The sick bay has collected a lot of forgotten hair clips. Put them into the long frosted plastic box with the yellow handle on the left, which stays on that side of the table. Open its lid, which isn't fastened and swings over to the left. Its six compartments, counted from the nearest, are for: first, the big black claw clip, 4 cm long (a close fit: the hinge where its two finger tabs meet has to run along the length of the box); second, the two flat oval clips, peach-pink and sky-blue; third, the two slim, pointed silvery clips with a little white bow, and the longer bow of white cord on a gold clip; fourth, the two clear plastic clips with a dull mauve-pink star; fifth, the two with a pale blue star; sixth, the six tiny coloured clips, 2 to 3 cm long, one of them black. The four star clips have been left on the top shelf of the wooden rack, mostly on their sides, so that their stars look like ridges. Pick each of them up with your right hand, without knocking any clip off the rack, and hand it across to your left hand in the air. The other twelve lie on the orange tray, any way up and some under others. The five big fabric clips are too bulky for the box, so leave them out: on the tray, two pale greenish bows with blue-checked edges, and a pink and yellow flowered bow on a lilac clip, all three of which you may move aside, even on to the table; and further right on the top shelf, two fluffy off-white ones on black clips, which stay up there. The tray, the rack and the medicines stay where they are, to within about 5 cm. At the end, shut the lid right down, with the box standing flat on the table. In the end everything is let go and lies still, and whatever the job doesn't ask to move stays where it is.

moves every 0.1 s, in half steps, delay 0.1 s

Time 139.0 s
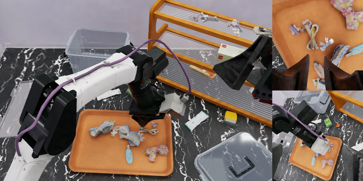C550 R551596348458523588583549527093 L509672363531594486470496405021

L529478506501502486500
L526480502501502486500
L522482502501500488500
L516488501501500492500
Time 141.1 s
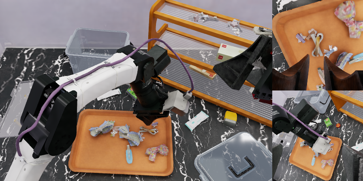C550 R551596348458523588583549527093 L513672363537592486470498405021

L498534506
L501526508
L498526506
L494530502
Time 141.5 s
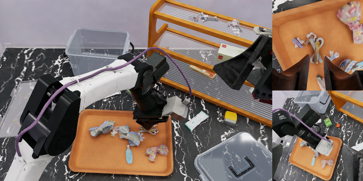C550 R551596348458523588583549527093 L513678363538592487471499404021

L492526501
L492520501
L492516499
L492518499
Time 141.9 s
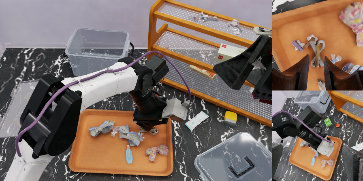C550 R551596348458523588583549527093 L513679363539591488471500404021

L490522499
L490526497
L490528497
L490528497
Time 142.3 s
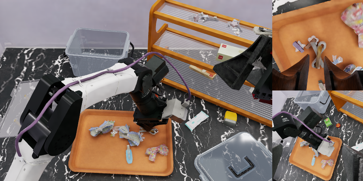C550 R551596348458523588583549527093 L513681364539591488472500404021

L490524497
L490520497498498504494
L490520497498498504494
L488520495496498504489
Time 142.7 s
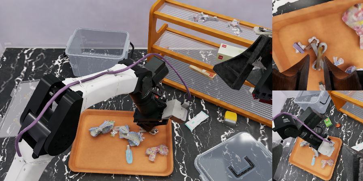C550 R551596348458523588583549527093 L513681364540591489472500404016

L490516497498498504491
L492510499498498504492
L494508502500498502495
L494506500500500502495
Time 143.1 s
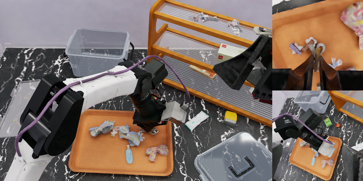C550 R551596348458523588583549527093 L513683363539591488472499404008

L494506500500500502495
L494508500500500504495
L492508499498500504495
L494508498498500504495
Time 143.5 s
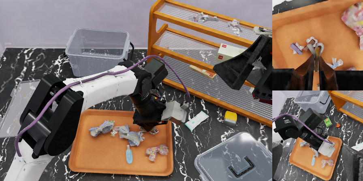C550 R551596348458523588583549527093 L513682363539591489472500404006

L494506498498500504495
L494508498498500504504
L494506498
L494506498
L494506498
L494506498
L494506498
L494506498
L494506498
L494506498
L496506498
L494506498
L496506498
L496506498
L496506498
L498504500
L500504500
L500504500
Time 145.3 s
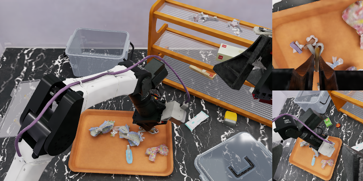C550 R551596348458523588583549527093 L512682363538592489472500404006

L500504498
L500504498
L502504498
L500504498
L500504498
L500504498
L500490498
L500474498
L498440498
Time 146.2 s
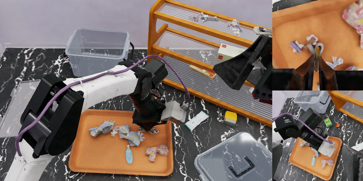C550 R551596348458523588583549527093 L512683363538592488473499404006

L498406500
L476378506504498498500
L455362516508496495500
L429376514506494496500
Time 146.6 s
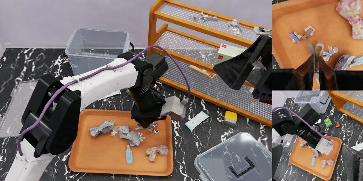C550 R551596348458523588583549527093 L509677363533593485474494404006

L419374515510494495500
L425370518515496491500
L455390510517502489500
L452410504513504491500
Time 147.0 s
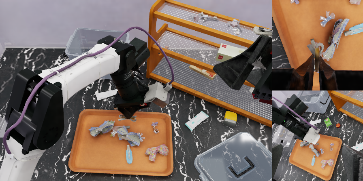C550 R551596348458523588583549527093 L496667366531594486481492402006

L444428503512502495500
L428434506510500497500
L443434509512500495500
L441434511515500493500
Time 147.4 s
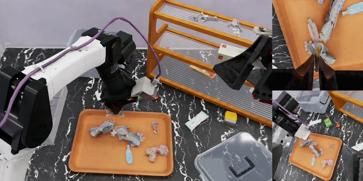C550 R551596348458523588583549527093 L484662368529595486484491402006

L439438509515502493500
L426444508516500495500
L447446512517502493500
L443448515518500495500
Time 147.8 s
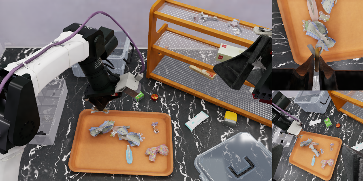C550 R551596348458523588583549527093 L472661369528595488488491401006

L441450513518502495500
L429452512516502497500
L443452511516502495500
L439450513518500497500
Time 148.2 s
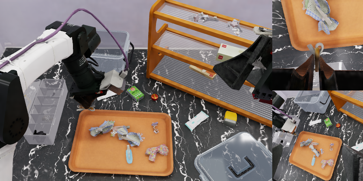C550 R551596348458523588583549527093 L461660371527596489491491401006

L439452511518502497500
L427454510516500499500
L443452511518502497500
L439456511518502499500
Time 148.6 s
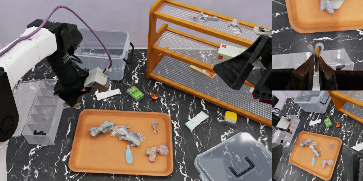C550 R551596348458523588583549527093 L450660373525596491495492400006

L439458509516502499500
L433460511516502499500
L443460511516500499500
L453468510516502499500
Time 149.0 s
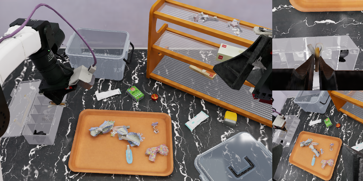C550 R551596348458523588583549527093 L439660374524597492498492400006

L468476507516506499500
L474480506516506499500
L477478510518504499500
L481474516520504498500
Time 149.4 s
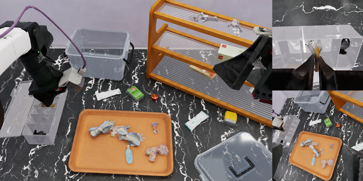C550 R551596348458523588583549527093 L433663373523597490499490401006

L487470519520504498500
L489470519520504496500
L489470517520504496500
L489474517518504497500
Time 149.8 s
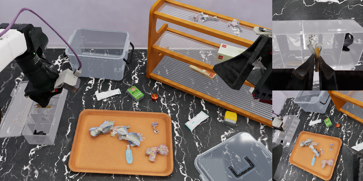C550 R551596348458523588583549527093 L430664374523597492499492400006

L491474515518504499500
L497470516518504499500
L503470514518504499500
L505468514518504497500
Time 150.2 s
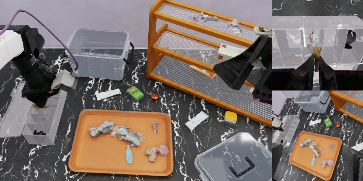C550 R551596348458523588583549527093 L428665374522597492499492400006

L505466514518504497500
L505464514518504497500
L505464514518504497500
L507466511516502497500
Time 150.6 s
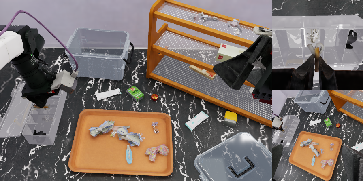C550 R551596348458523588583549527093 L428665375522597494498494400006

L507470509512502497500
L504484506506500498500
L506498502
L504504502
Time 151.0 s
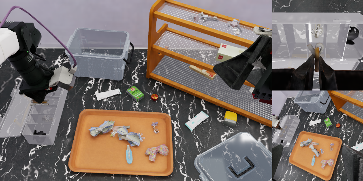C550 R551596348458523588583549527093 L428660375522597499498499400006

L504504502
L504504502
L504504502
L504504502
L504504502
L502504502
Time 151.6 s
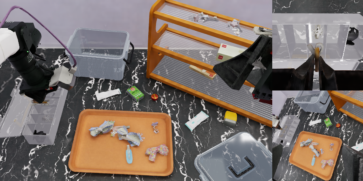C550 R551596348458523588583549527093 L428660375523597499498499400006

L502504502
hold
hold
hold
hold
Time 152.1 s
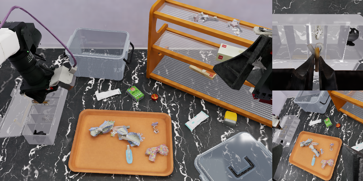C550 R551596348458523588583549527093 L429661376523597498498499400006

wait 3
L500518498500510500500
L498536496500520500500
L498552494500524500500
L497566488498526500500
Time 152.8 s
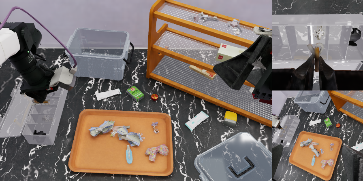C550 R551596348458523588583549527093 L429663376523597498493500400006

L497564492498520500500
L498558498500514500500
L498546502502510500500
L496540502502506500500
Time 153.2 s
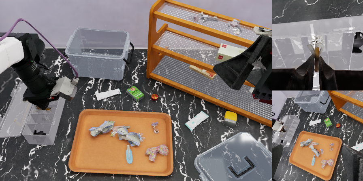C550 R551596348458523588583549527093 L429670375523597496487499401006

L498528500
L498522496
L497518492498504500514
L497516490496504500507
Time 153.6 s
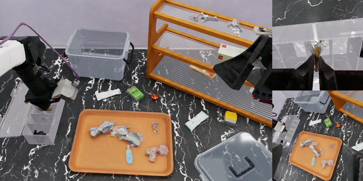C550 R551596348458523588583549527093 L429672377523597497487501401007

L497514490496504500505
L497514490
L497512490
L497508490
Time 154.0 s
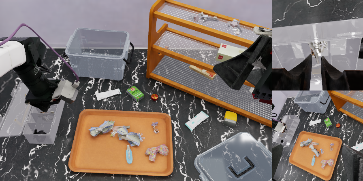C550 R551596348458523588583549527093 L429673376523597496485500401013

L498504494
hold
hold
L498492502
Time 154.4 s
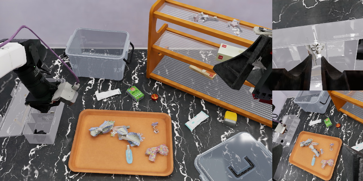C550 R551596348458523588583549527093 L429674375523597495484499401013

L498484506
L499468508
L499450510
L499430508
L498420502
L509410491500492500515
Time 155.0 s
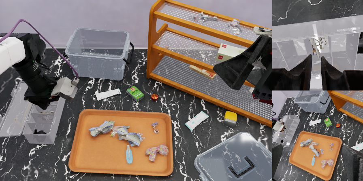C550 R551596348458523588583549527093 L429668378523597496484500401013

L519402484500484498515
L543424481500468498512
L563444481504454496500
L581460481506444496500
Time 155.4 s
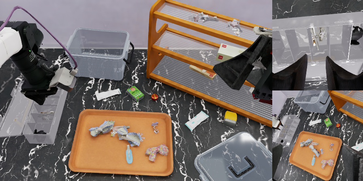C550 R551596348458523588583549527093 L430661377523597496491498400027

L587472483509440493500
L584478491511434493500
L582482499513432493500
L581480506515430493500
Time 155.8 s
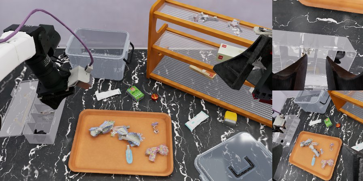C550 R551596348458523588583549527093 L442661372524597501514497401027

L581478508515430493500
L579478508518430495500
L575476510518428497500
L573474512518428497500
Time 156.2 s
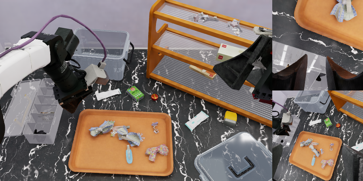C550 R551596348458523588583549527093 L454663370525597508540497408027

L573472512520428496500
L573472514520428496500
L573474512520428496500
L573472512520426494500
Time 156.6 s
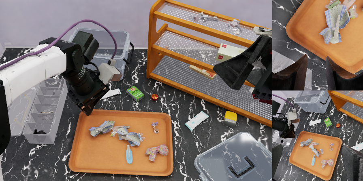C550 R551596348458523588583549527093 L465664369521596516563499423027

L573476514522426494500
L574478516520426494500
L576482518520426494500
L576486522520426494500
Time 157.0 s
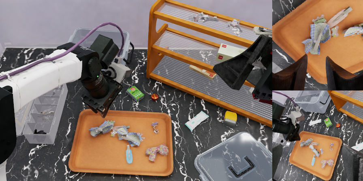C550 R551596348458523588583549527093 L477664365515596524584500446027

L578490526522426494500
L578490526522426494500
L580488526522426494500
L580488526522426494500
